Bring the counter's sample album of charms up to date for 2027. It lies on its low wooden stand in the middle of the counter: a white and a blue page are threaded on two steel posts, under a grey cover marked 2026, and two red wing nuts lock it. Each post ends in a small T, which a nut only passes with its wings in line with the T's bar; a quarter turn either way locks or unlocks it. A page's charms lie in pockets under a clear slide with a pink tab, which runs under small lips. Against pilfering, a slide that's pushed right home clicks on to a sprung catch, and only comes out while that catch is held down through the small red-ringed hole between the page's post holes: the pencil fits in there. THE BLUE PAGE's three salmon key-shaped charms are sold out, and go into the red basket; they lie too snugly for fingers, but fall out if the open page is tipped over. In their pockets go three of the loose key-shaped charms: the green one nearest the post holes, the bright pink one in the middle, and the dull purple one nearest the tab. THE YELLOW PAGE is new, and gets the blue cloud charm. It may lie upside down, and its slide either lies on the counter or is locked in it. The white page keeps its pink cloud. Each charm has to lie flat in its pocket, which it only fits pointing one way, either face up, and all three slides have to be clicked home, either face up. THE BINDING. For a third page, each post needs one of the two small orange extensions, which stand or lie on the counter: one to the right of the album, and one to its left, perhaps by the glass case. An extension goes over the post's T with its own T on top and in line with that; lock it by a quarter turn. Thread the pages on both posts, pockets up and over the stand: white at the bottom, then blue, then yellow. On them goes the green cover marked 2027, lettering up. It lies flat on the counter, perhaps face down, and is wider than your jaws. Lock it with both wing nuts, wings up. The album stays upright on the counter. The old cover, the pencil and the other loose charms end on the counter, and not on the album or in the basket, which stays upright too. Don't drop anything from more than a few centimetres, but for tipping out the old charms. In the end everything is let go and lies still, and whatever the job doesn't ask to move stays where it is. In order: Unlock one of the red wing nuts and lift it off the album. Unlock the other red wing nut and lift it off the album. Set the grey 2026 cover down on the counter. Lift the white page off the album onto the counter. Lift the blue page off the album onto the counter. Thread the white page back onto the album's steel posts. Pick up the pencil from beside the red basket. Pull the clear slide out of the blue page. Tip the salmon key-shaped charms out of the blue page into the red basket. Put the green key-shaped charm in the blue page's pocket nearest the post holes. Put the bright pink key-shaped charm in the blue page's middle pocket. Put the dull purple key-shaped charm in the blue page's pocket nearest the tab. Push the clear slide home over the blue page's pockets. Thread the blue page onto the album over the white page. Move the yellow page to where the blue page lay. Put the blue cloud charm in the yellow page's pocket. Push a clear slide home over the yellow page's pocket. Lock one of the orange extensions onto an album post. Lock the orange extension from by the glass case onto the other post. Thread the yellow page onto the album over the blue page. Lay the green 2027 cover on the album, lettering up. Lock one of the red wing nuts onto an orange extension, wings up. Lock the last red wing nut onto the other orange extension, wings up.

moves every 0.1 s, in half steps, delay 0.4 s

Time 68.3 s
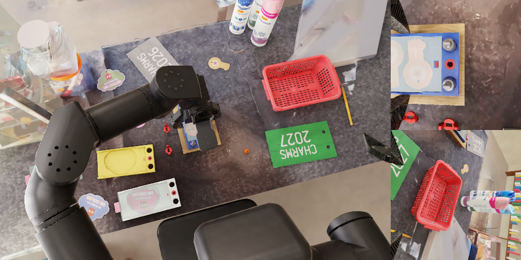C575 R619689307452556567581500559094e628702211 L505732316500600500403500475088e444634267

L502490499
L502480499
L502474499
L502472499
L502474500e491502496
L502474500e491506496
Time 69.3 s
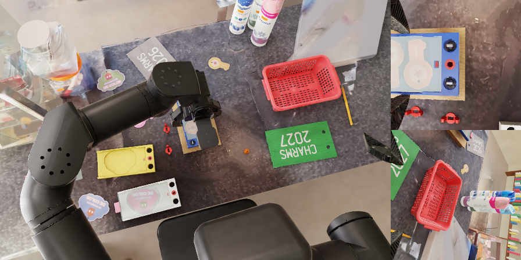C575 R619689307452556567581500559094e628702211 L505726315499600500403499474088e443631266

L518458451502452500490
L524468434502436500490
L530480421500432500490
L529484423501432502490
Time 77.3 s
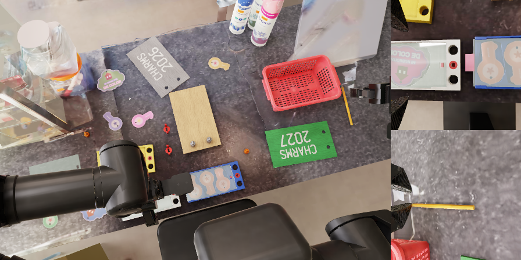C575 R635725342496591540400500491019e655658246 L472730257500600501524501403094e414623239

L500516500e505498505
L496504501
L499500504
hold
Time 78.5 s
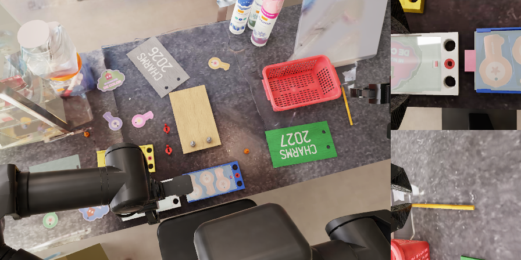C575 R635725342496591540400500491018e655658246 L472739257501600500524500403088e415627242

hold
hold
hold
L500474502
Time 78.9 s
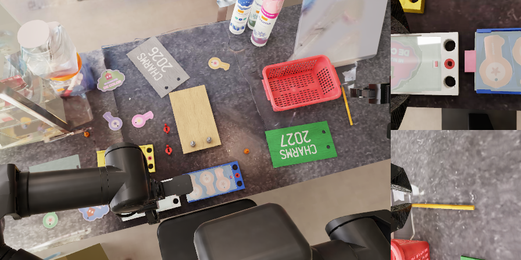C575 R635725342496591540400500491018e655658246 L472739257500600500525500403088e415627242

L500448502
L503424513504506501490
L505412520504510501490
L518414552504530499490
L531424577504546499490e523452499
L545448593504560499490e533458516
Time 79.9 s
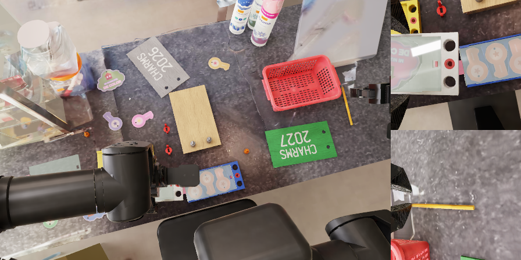C575 R635725342496591540400500491018e655658246 L477717267501600499500499400088e418614239

L542504605500566502490
L542508607500566500490
L545512610500566500490
L541516601500560500490
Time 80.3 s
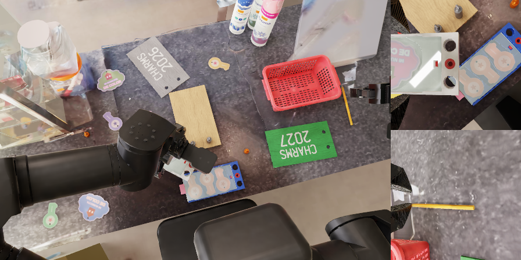C575 R635725342496591540400500491018e655658246 L488714289501600500448500414088e426611246

L541518592500554500490
L529516567500538500490
L522512546500524500490
L510506525502510500490e513532513
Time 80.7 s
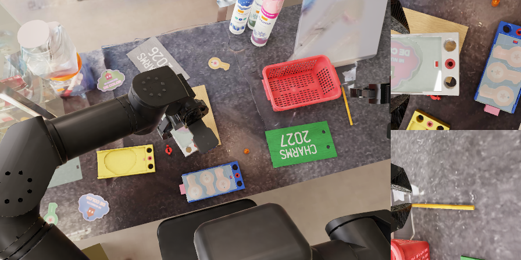C575 R635725342496591540400500491018e655658246 L497715310500600499413500451088e437617258

L503502511e497520503
hold
hold
hold
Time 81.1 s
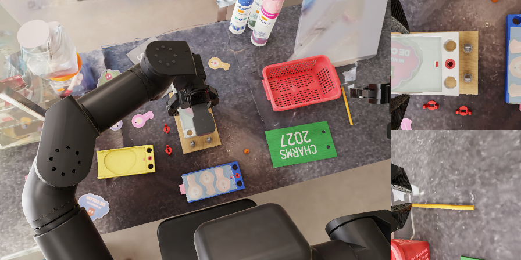C575 R635725342496591540400500491018e655658246 L503718322499600499403499475088e447626267

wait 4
L505504479
L512510460
L511516462
L504520474500502498490e481512495
L501524488e486522499
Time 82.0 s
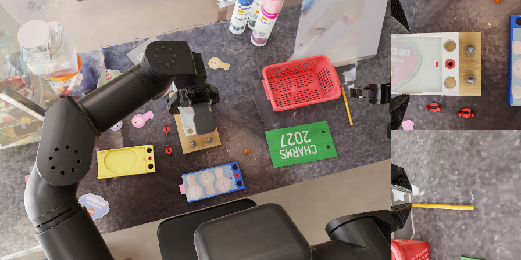C575 R635725342496591540400500491018e655658246 L503719322499600500403499474088e447628267

L501526494
L502516499
L502506500
L500502500
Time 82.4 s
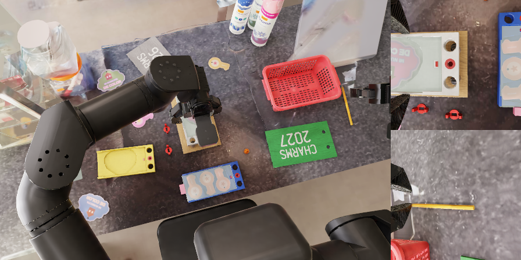C575 R635725342496591540400500491018e655658246 L504722316500600501403500475088e444628266

hold
hold
hold
hold
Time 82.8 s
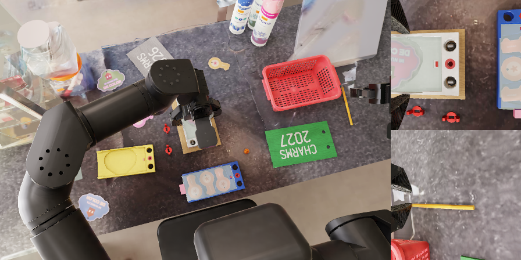C575 R635725342496591540400500491018e655658246 L505725316500600500403500475088e443630266

L500502502
L500504502
L500506502
L500506500
L500506500
L500506500e496518501
L500506500e494520501
L502504500
L502508500
L501514502
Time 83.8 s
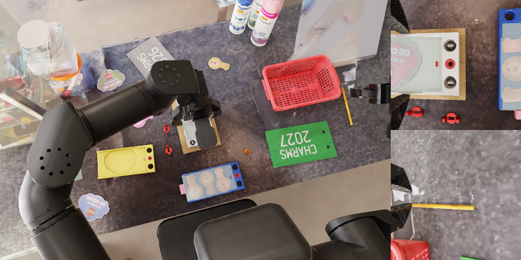C575 R635725342496591540400500491018e655658246 L505726316500600500403500475088e443631266

L501518502
L500518500
L500516500
L500516500e498524501
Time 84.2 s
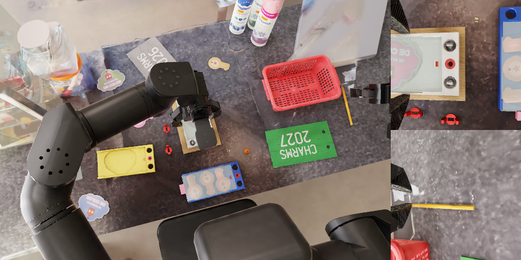C575 R635725342496591540400500491018e655658246 L505727316500600500403500475088e442633266

L500510500e496520501
L502504500
hold
hold
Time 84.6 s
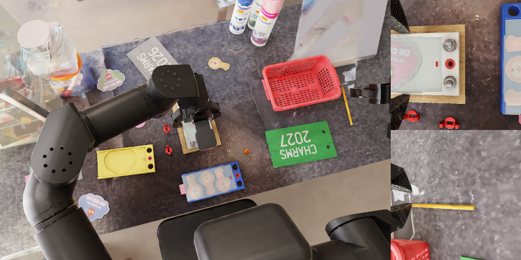C575 R635725342496591540400500491018e655658246 L505730316500600501403500476088e442635267

L500500502500500500514
L500500502500500500507
L500500500500500500506
hold
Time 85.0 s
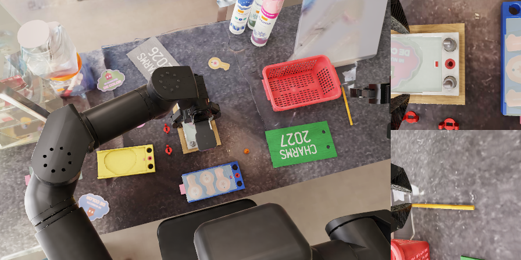C575 R635725342496591540400500491018e655658246 L505731316500600500403500475088e442637267

hold
hold
hold
hold
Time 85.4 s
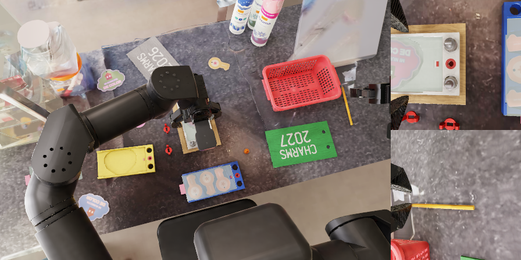C575 R635725342496591540400500491018e655658246 L505731316500600501403500475093e442637267

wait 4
R490518508
R480536516
R479542511
R483536510
R490524506
R497514503
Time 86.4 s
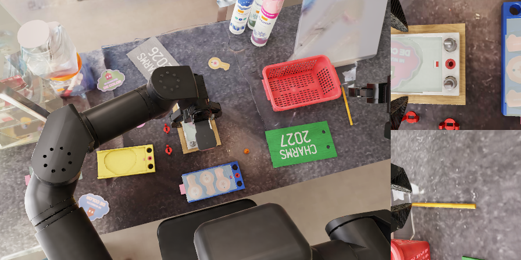C575 R634727344496591541400500491018e655658246 L505731316500600501403500475094e442637267

R499508504
R501508502
R502506500
R500504498
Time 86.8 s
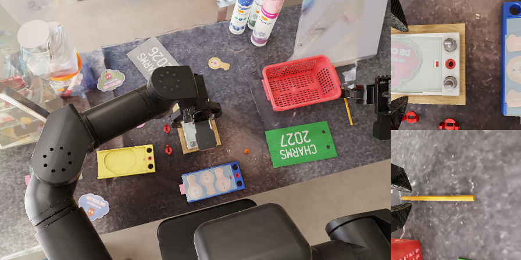C575 R631734345496592540400500491018e654656248 L505731316500600501403500475094e442637267

R500504498
R502504499
R500504498
R500504498
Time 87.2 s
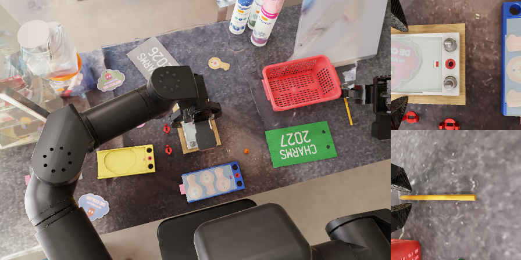C575 R631735346496591541400500490018e654656249 L505731316500600501403500475094e442637267

R500504498
R500504498
R500504498
R500504498
R500504498
R501504496
R501504496
R501504496500498500482
R501504496500498500482
R503504497498500500488
R503504497498500500495
R503506497498500500495
R503506497498500500495
R503504497
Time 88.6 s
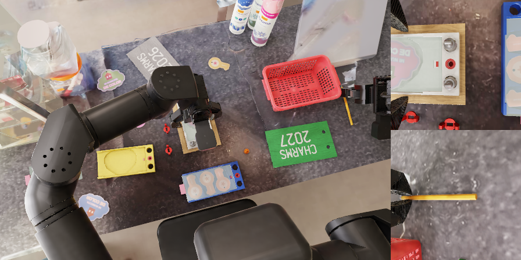C575 R630734346495591541401500490006e654656248 L505731316500600501403500475094e442637267

R503504495
R503506495
R503504497
R503504497
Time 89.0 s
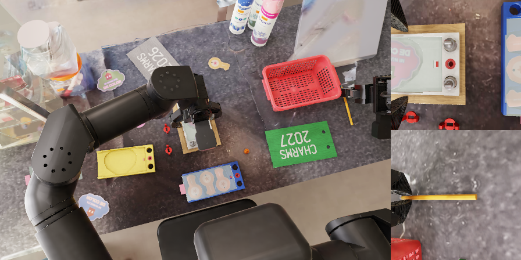C575 R630734346495591541401500489006e654656249 L505731316500600501403500475094e442637267

R503506497
R503506497
R503504497
R503504497
R503504497
R503504497
R503506497
R503506497
R511482488 L500474500
R521460482 L500448502
R515438487 L499424494499488498460
R512430486500504502495 L495414478497478497460
R486414480491512502495 L491426453491458496460
R465400475484518500495 L487442433487440493468
R447394464476524498495 L482466422486436490485
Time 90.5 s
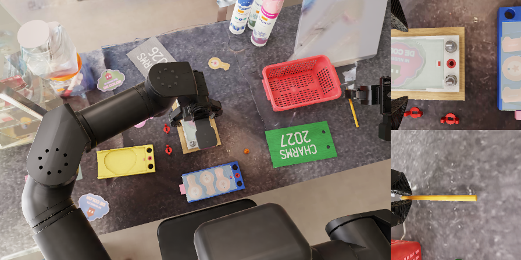C575 R633730343496592539401501489006e655656248 L505725315500600499404500474092e441634266

R435400453469530501495 L482480420486436488493
R411426433458536504495e490450533 L485490418489436485500
R393444423451540507495e488458532 L485492418491434486500
R388474417450540511495 L483498418492434484500
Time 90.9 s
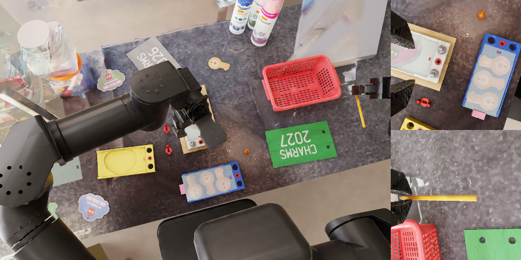C575 R628712337498595531400498500006e655650250 L503712304506599492419500441049e432627259

R389486422454540513495 L484502420494436482500e437536435
R389490424456540518495 L483514418496436483500
R389494424458540521495 L485522418498436481500
R389500422461540525495 L486544431499446485500
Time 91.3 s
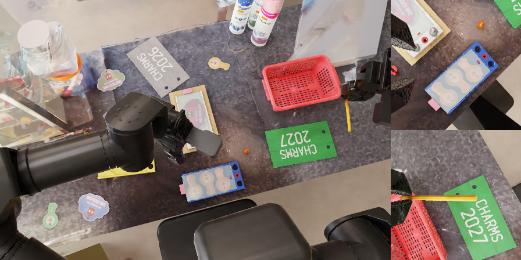C575 R610698324498600502404497529006e653641256 L500710287522597490458501409045e419627247

R389502424464540528495 L488564446499456487500
R391506422465542533495 L492560457498470491500
R391510422467542535495 L495546468498482493500
R393520423470542538495 L500522484497492497500
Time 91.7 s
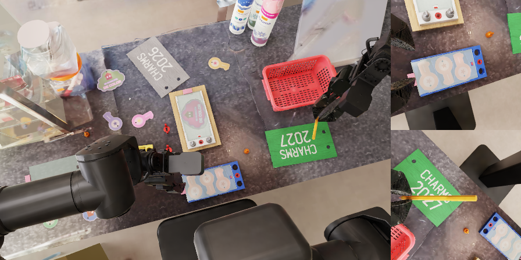C575 R586696308478594473419498559006e652640257 L497714271537593503505501400045e407636233

R393526423474542539495 L498508491
R402550427476538538495
R413570434481534537495e503574427 L497502503
R432580442483528529495e498560442
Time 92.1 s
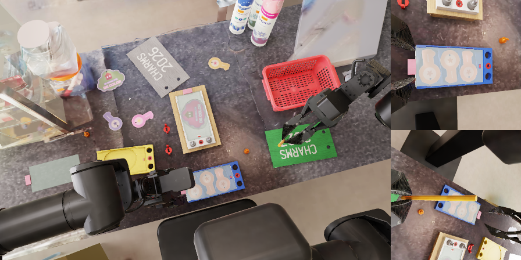C575 R563698293446576464443498582006e654646251 L495724264541591511524501403045e403644224

R443578453488522526495
R470564472492512515495
R491552486493504504495
R498524501
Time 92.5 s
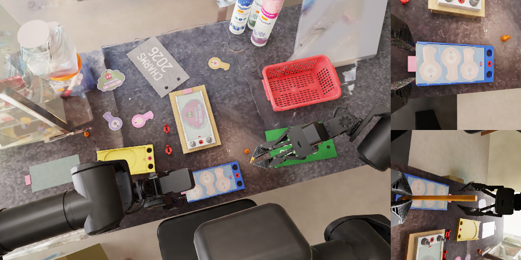C575 R543710280420554474468499595006e656659239 L495724264541591510525500403045e403644224

R501508502
R501498504
R499498504
R499498504
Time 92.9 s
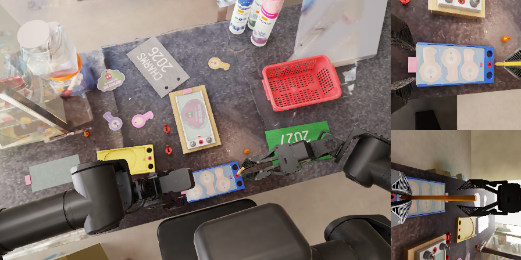C575 R537722275413545477475501597006e655663237 L495724264541591510525500403045e403644224

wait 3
R501512502503502495495 L500516500
R504524501504502491495 L500532498
R503522497 L502534492
R501516496 L504528493
R502514500 L503524497
R502514500 L503522497
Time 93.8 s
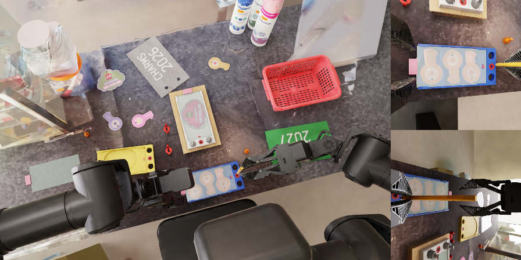C575 R537724275414547479476500597006e655663238 L495727265540591511525501403045e403645224

R502516500 L501512496
R500514502 L503502497
R501510502
R503506503
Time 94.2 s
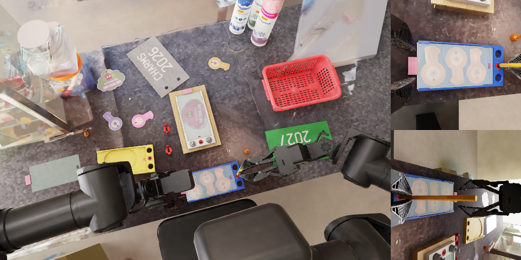C575 R538727275415548479476500597006e655663239 L495732264540591511525500403045e403648224

R503506503
R503508503
R503508503
R504506501
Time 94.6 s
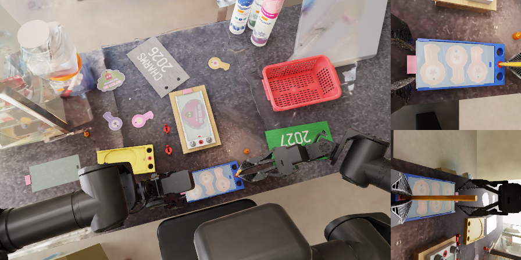C575 R537728275415548479476500597006e655663239 L495733264541591510525500403045e403649224

R504506501
R504508501
R504506501
R504506501
